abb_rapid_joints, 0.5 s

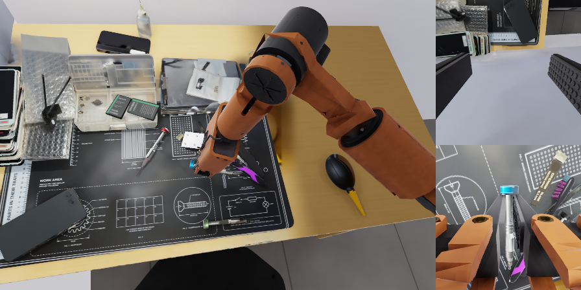R joints 140 -101 -138 -65 30 97 -21, 398 25 66, 11 12 -99, 95 -31 7, 7. L joints -133 -102 -113 116 -134 147 142, 382 391 339, -3 -1 -100, -100 2 3, 73. Camera 200 88 608, 40 -17 -90, -13 -98 13
T_ROB_R: MoveAbsJ [139.9,-101.1,-137.8,-65.3,29.8,97.2,-21.5], vmax, fine, tool0;
T_ROB_R: g_MoveTo 6.8;
T_ROB_L: MoveAbsJ [-132.5,-101.5,-112.8,115.8,-133.5,147.1,141.9], vmax, fine, tool0;
T_ROB_L: g_MoveTo 72.6;

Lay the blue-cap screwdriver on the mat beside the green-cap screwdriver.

T_ROB_R: MoveAbsJ [134.1,-95.2,-144.0,-76.5,34.9,97.4,-33.3], vmax, fine, tool0;
T_ROB_R: g_MoveTo 1.0;
